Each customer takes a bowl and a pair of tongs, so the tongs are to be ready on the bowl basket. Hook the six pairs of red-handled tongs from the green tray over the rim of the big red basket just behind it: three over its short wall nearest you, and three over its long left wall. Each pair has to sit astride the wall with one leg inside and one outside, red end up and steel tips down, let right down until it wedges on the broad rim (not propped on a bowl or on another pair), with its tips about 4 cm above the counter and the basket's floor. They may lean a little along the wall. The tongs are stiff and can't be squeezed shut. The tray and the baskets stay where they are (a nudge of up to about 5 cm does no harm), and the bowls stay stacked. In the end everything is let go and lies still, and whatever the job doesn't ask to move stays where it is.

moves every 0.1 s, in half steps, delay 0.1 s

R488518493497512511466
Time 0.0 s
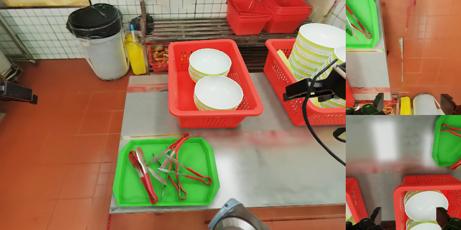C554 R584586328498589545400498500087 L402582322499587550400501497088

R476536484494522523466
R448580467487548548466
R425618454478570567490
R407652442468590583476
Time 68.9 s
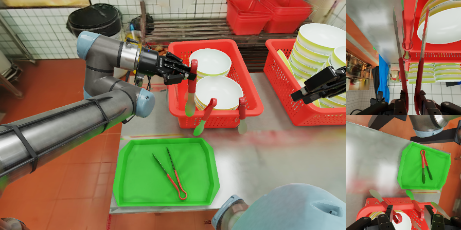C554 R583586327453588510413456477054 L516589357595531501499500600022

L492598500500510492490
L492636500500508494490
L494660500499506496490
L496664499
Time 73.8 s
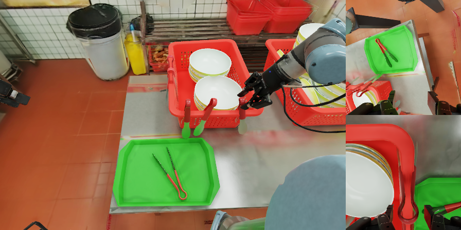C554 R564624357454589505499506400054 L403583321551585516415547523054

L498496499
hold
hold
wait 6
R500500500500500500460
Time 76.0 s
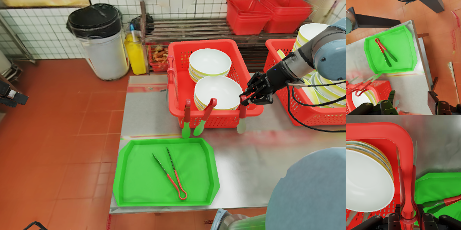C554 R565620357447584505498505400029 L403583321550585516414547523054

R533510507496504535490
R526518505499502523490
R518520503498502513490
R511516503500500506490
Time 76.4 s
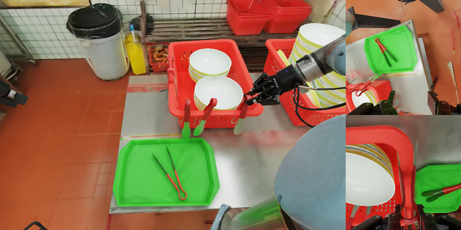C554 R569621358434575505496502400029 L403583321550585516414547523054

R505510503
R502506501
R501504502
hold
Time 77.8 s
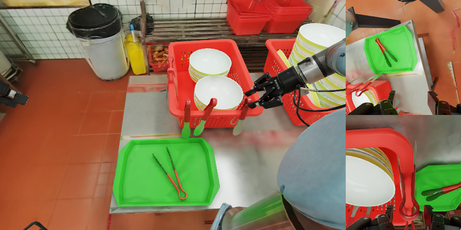C554 R570621357433574504496502400053 L403583321551585516414547523054

R435472380526474482500
R409496352545454468500
R393528338562430456500
R381554333572414447500
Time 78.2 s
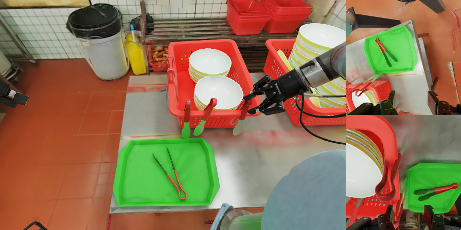C554 R563617345437578505505511401054 L403583321551585516414547523054

R377574334573402443500
R374590337569396439500
R376600343563392437500
R375608348558390437500
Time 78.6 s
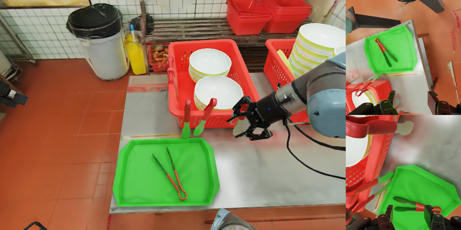C554 R550623327452587509540531414054 L403583321551585516414547523054

R377616353551390439500
R378620357544392439500
R377626362537394441500
R378630365531398443500
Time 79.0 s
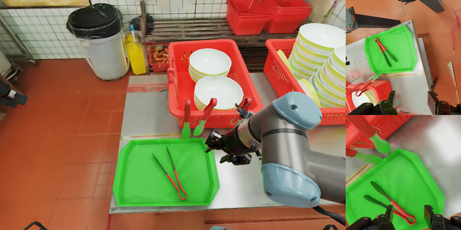C554 R532639307474596512585529455054 L403583321551585516414547523054

R381630375524406449500
R385628382520414454500
R407608405514434464500
R425588424509450474500
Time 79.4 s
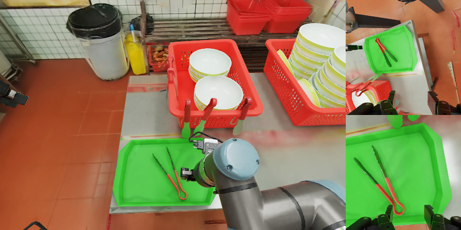C554 R518654292490598516599511496054 L403583321551585516414547523054

R451560450506468484500
R472536469503482491500
R485520484501490496500
R493510492
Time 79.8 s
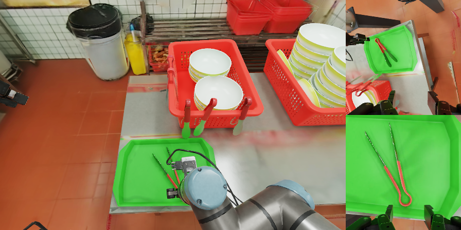C554 R511663285496598517599502512054 L403583321551585516414547523054

R496504495
hold
hold
hold
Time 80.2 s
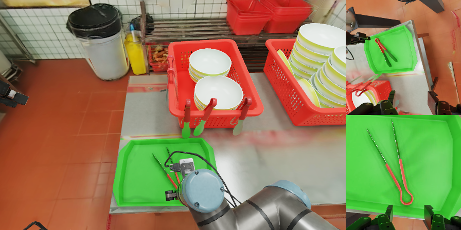C554 R510664284496598517599502514054 L403583321551585516414547523054

hold
R499524502
R498546507
R498582513
R497612518
R498614520
R497606518
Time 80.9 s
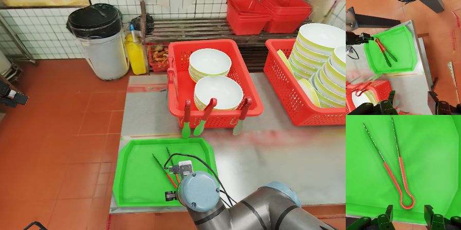C554 R510670285496598517599502514054 L403583321551585516414547523054

R498580513
R498558509
R500536506
R499520504
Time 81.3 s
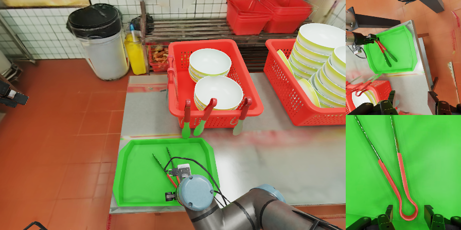C554 R509683287496598517599502514054 L403583321551585516414547523054

R501510502
R501504502
hold
hold
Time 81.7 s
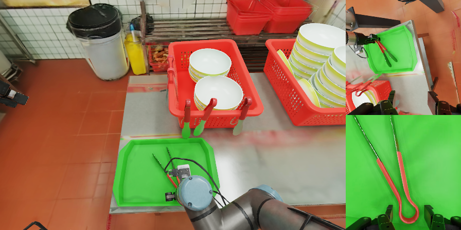C554 R509684287496598517599502514054 L403583321551585516414547523054

hold
R500500500502500499460
R500500500502500499460
R500500500502500499460
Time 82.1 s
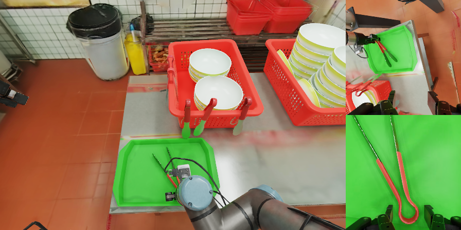C554 R509685288496598517599502514054 L403583321551585516414547523054

hold
R500500500500500500460
R500500500500500500472
R500484500500500500476
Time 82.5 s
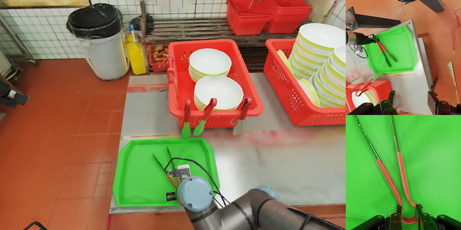C554 R509684288496598518599501514024 L403583321551585516414547523054

R498470499500500500477
R494430500500500500477
R489394503500500500477
R475352506
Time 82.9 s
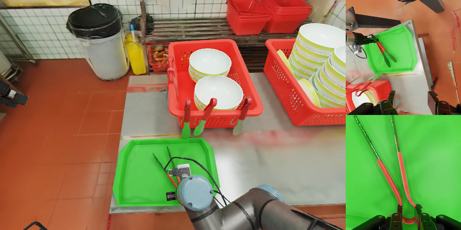C554 R509681287496598518599501514022 L403583321551585516414547523054

R463318509
R444296515503518503490
R429282521504532505490
R416282532510566514490
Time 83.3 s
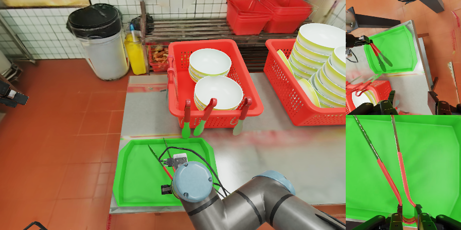C554 R506665289496598517599501513022 L403583321551585516414547523054

R406286541517592522490
R401300553522616533490
R399314562527632540490
R404332571530640550490
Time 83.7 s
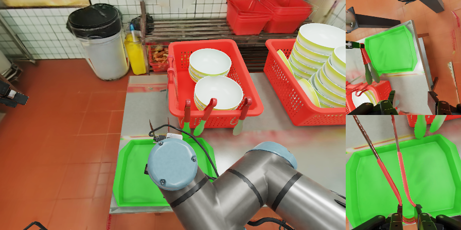C554 R494636294496597525597510478022 L403583321551585516414547523054

R408344576531644555490
R417356584532644564490
R422364588531644570490
R430370594532642578490
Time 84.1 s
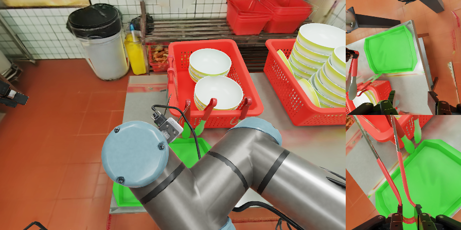C554 R484620302496592538571530436022 L403583321551585516414547523054

R438378598533638582490
R448384605533634588490
R454388610533630595490
R465392619532624601490
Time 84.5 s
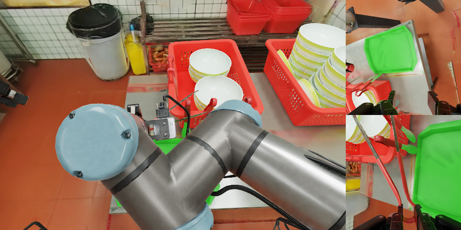C554 R476603315494583555503556417021 L403583321551585516414547523054

R473396625534620605490
R484400634533616611490
R495404642533612615490
R511410653534604621490
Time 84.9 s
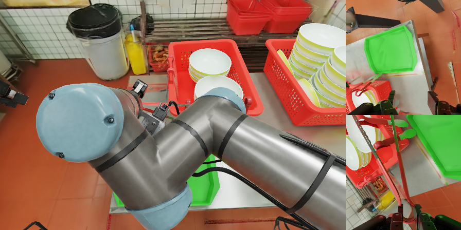C554 R472592328494573568447555436020 L403583321551585516414547523054

R522416665534598626490
R544426681536590627490
R561436695537584629490
R582456703535568617490
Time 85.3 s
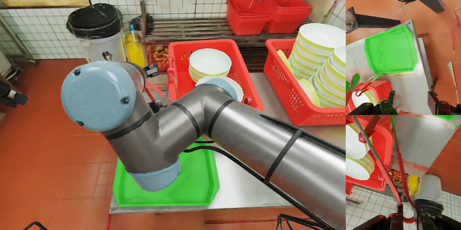C554 R473582347493559581406523475020 L403583321551585516414547523054

R600474708534556605490
R612498698531536574490
R620518685527522548490
R605526648520512525490
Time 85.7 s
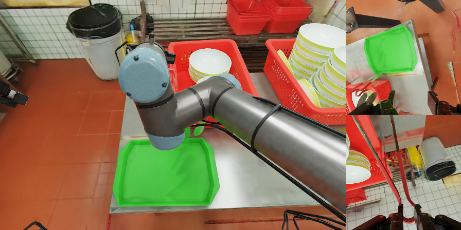C554 R485577374493541591403475504020 L403583321551585516414547523054

R587528616514506512490
R558522574508502506490
R536514543
R519508521
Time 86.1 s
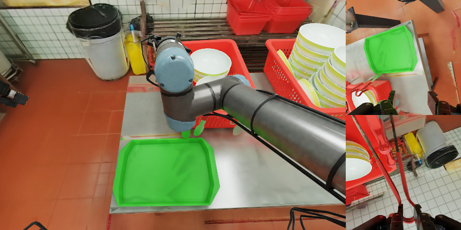C554 R496580390494534594406467506020 L403583321551585516414547523054

R509504510
R504502505
hold
hold
